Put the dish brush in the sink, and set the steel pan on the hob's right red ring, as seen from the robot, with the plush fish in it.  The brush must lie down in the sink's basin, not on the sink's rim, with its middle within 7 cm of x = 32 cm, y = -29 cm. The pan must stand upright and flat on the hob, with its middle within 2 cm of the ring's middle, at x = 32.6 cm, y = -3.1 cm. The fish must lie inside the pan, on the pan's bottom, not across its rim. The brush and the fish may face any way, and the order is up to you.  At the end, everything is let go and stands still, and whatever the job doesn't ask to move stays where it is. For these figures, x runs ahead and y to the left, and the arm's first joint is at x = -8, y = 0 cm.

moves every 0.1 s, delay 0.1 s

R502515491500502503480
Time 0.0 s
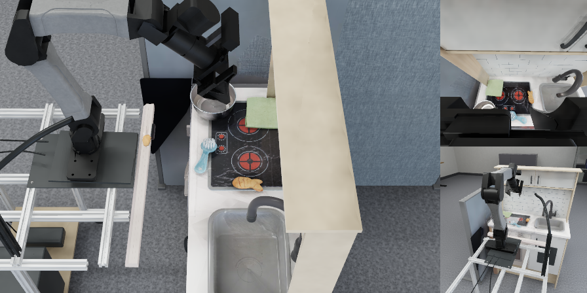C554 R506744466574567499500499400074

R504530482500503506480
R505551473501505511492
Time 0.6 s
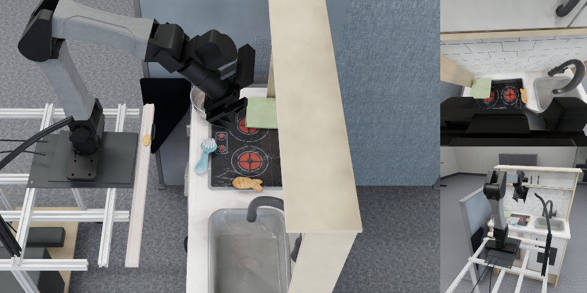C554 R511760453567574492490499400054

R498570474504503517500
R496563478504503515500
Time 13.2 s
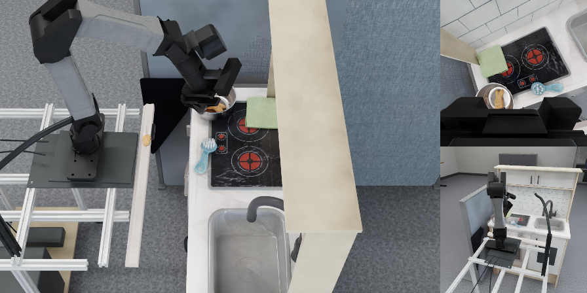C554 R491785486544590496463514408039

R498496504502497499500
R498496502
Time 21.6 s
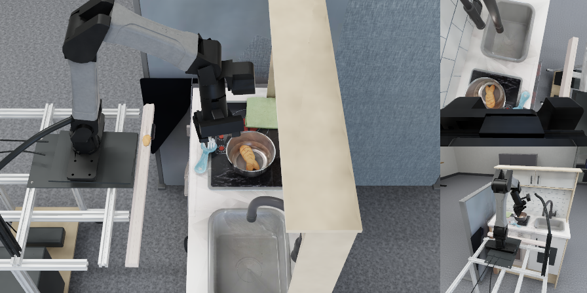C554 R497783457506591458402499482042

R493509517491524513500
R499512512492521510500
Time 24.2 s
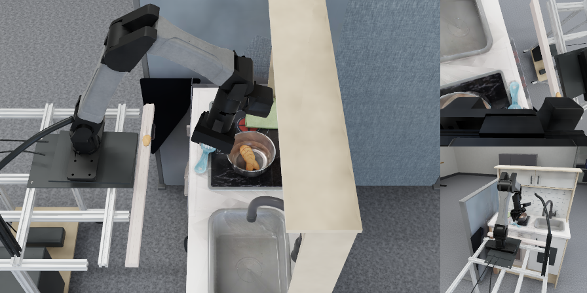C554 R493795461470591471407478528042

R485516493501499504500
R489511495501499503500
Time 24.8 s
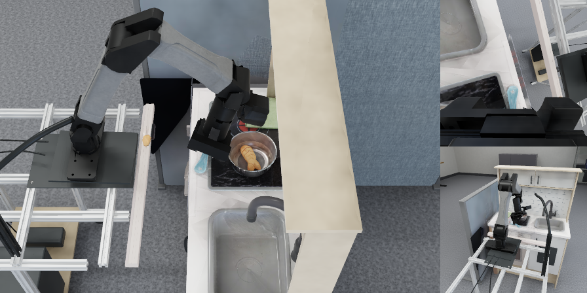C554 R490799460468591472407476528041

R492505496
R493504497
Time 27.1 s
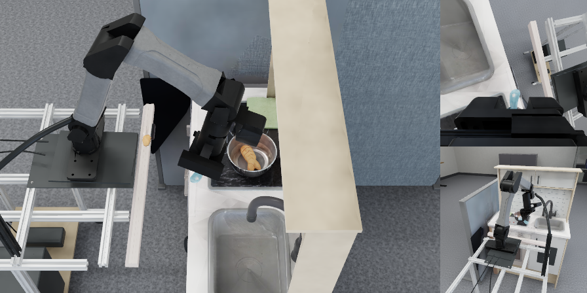C554 R488788440473594478407480530013

R507492434503495493490
R518497434503495492490
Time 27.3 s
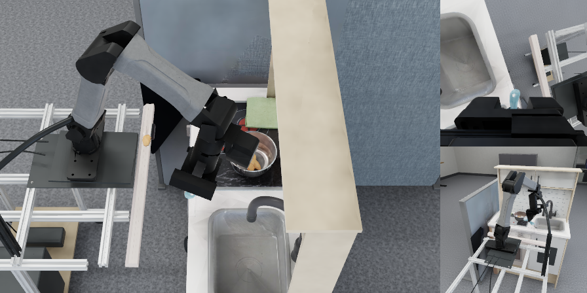C554 R487786429476595480407483531013

R519503436504496494490
R524508440504496494490
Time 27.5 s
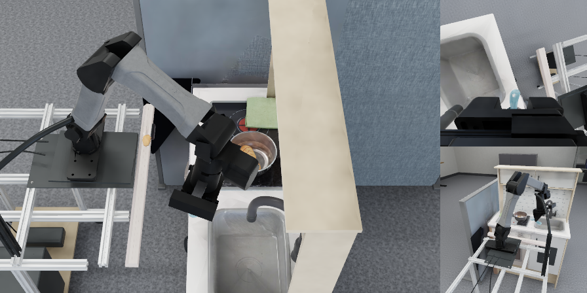C554 R490786417480596481406487531013

R528510443503497494490
R535516454502498494490
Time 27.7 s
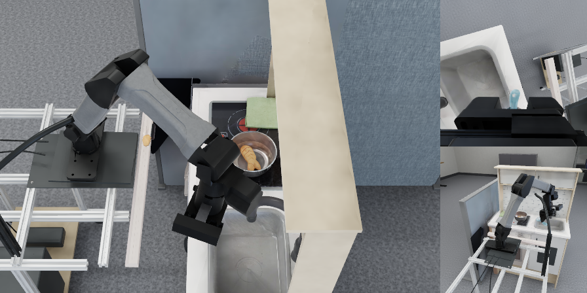C554 R494788405483597482406489531013

R539523464501499494490
R542531476501501494490
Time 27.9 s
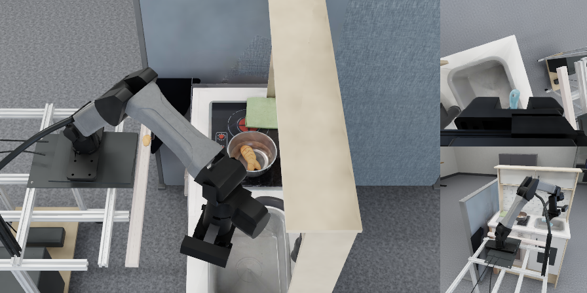C554 R500791397486597482405493532013

R544536484501503495490
R537536490501503496490
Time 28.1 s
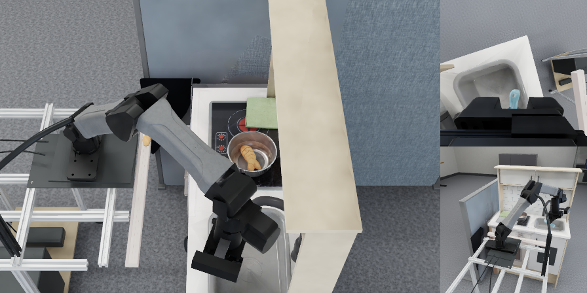C554 R505796392488598483405494532013

R530535493500504496490
R519533500500503497490
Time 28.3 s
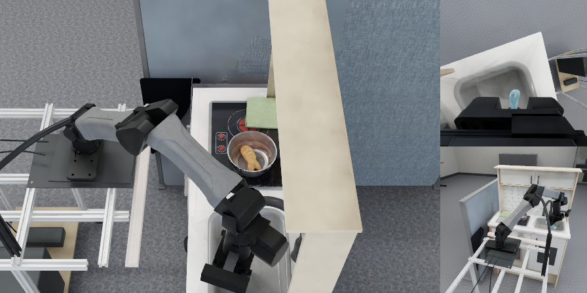C554 R510803390490598484406495533013

R512532502
R505526505
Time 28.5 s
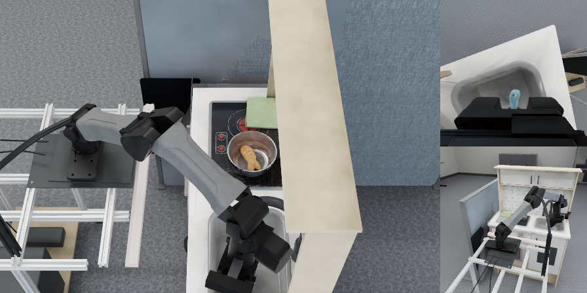C554 R513808388492598482406499534013

R499524509502501502490
R499519509502501502490
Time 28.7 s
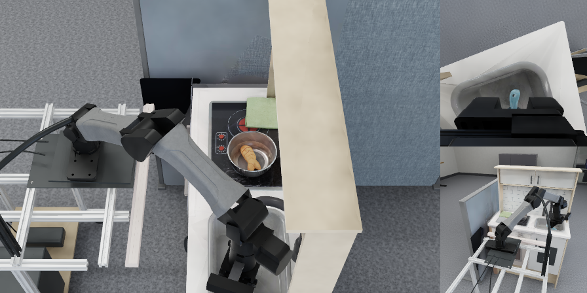C554 R514811388493598482406500534013

R500514508
R500510508
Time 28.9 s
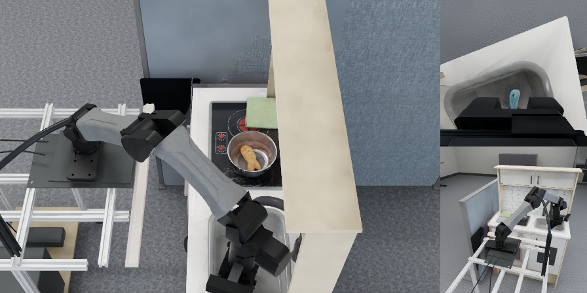C554 R513812388493598482406500534013

R500509508
R501509507
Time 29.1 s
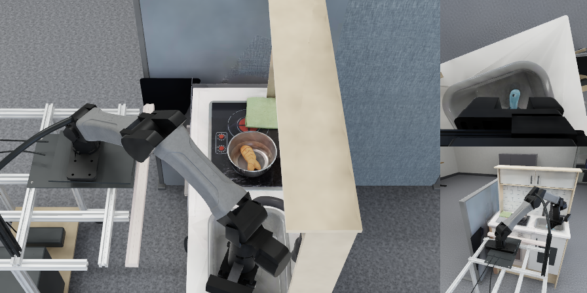C554 R513813389493598482406499534013

R501507506
R501505504
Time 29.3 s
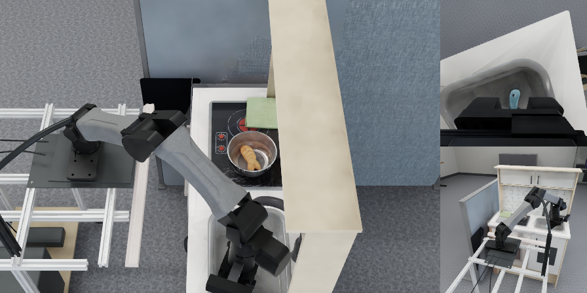C554 R513814389492598483406499535013

R500503502
hold
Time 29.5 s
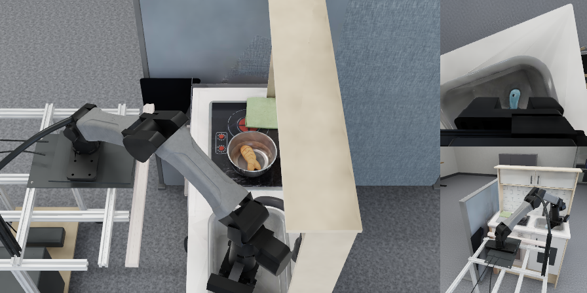C554 R514814390492598483406498535013

hold
hold
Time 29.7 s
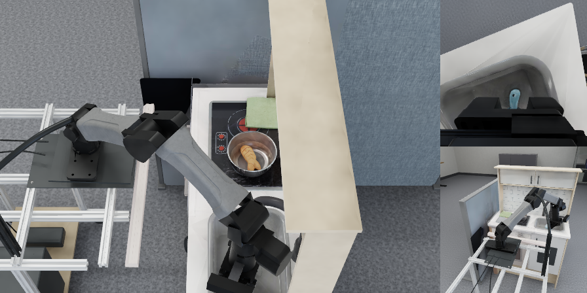C554 R514815390492598483406498535013

R500501500501499501537
R500501500501499501537
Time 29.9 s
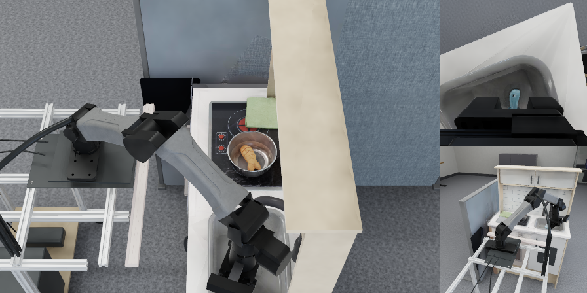C554 R514815390492598483406498535016

R501499499500499500532
R503494497499500499511
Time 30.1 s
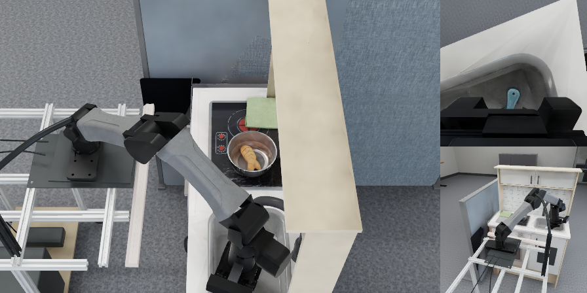C554 R513817391490598485406496535046

R504492496
R504492496
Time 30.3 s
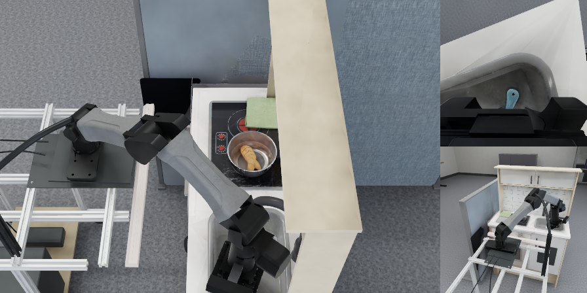C554 R513817391490598485406496535051

R503494497
R500497499
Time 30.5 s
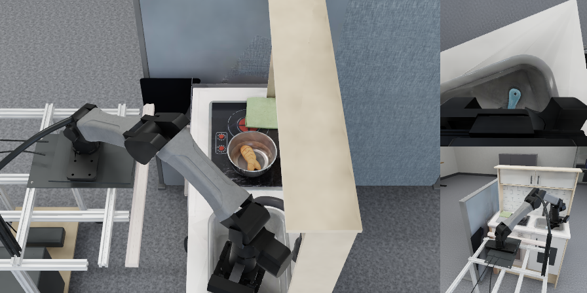C554 R514816390491598484406497535051

R504484497
R508471494
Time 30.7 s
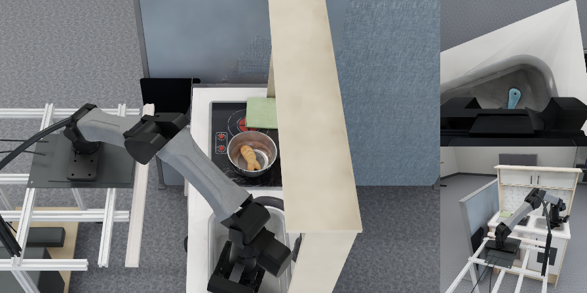C554 R513815391490598485406496535051

R505458495
R497453500
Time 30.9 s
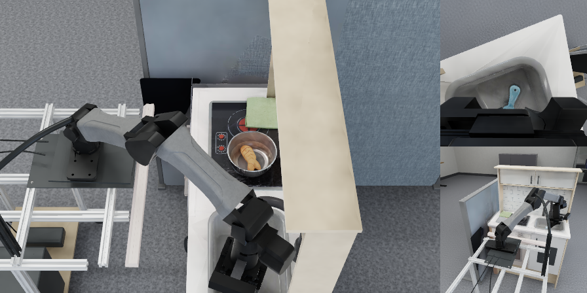C554 R515808390491598484406497535051

R480449510
R473433511497499497500
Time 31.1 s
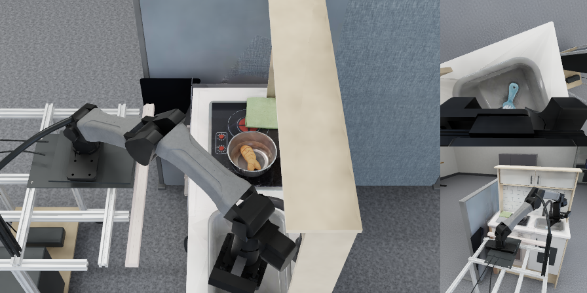C554 R513805391488598487407493535051

R472429509496499495500
R472438508497499496500
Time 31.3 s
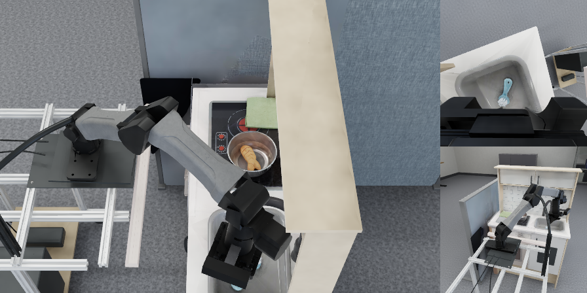C554 R509795394489598486406495535051

R476463505
R480482504
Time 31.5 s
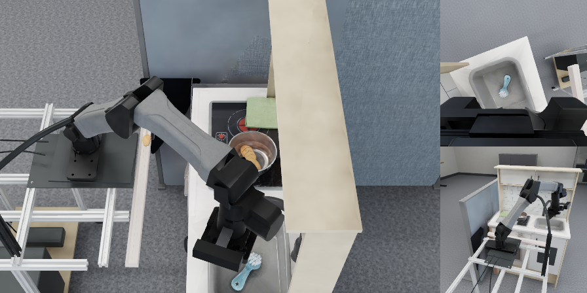C554 R506784395492598483406499535051

R486493504
R490495503
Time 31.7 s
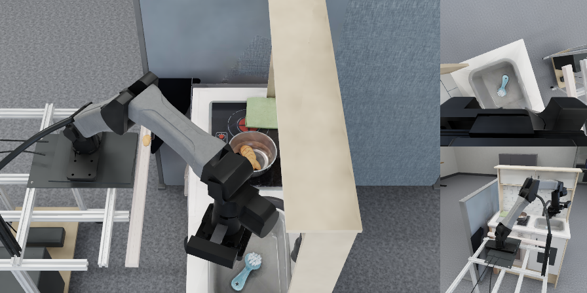C554 R504782395492598483406498535051

R492494502
R492494502
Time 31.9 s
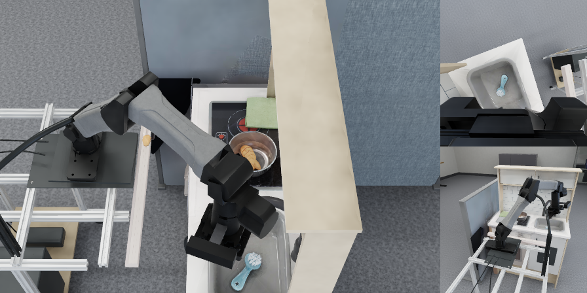C554 R504783395491598484406497534051

R492494502
R492493501
R495492500
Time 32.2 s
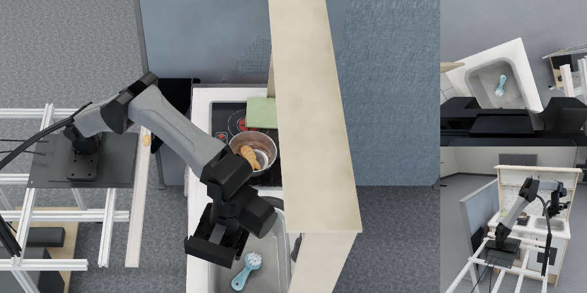C554 R503783396491598484406496534051

R497493499
R499497500
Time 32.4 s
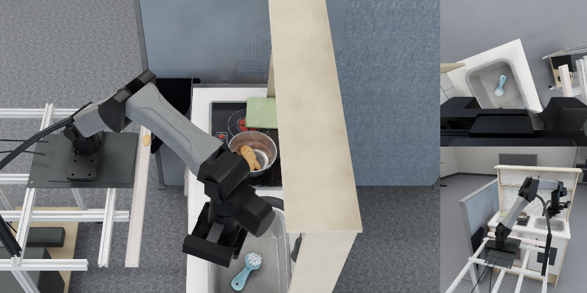C554 R502781395491598484406497534051

hold
R499502501
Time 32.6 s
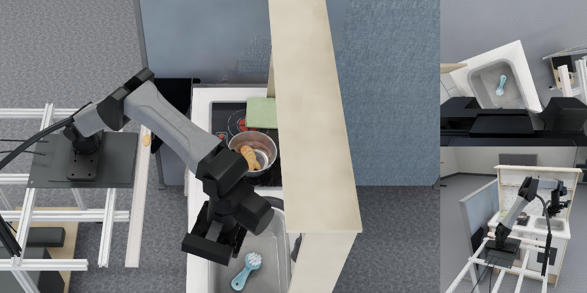C554 R502780395492598483406498534051

R499502501
hold
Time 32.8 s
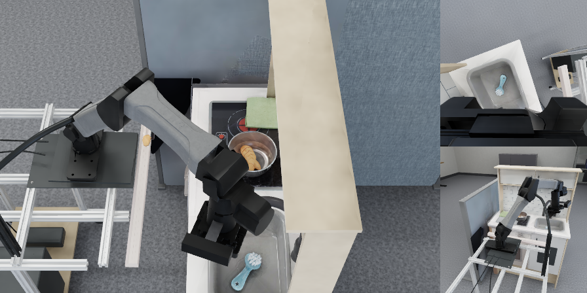C554 R502781396492598484406498534051

hold
hold
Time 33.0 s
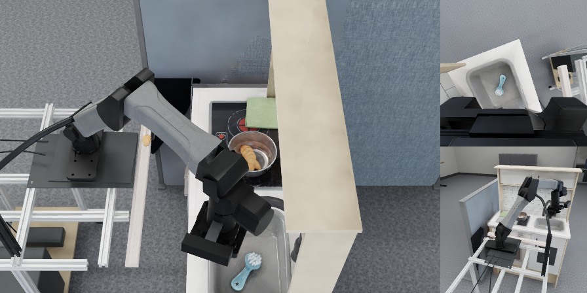C554 R502781396492598484406498534051

hold
hold
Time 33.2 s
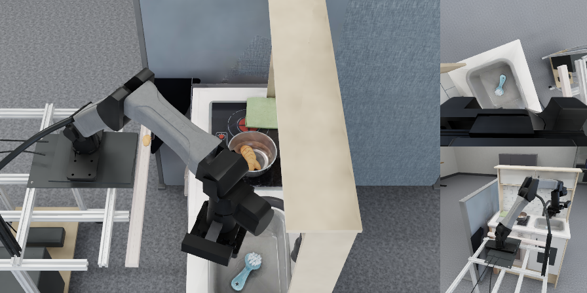C554 R502781396492598484406498534051

hold
hold
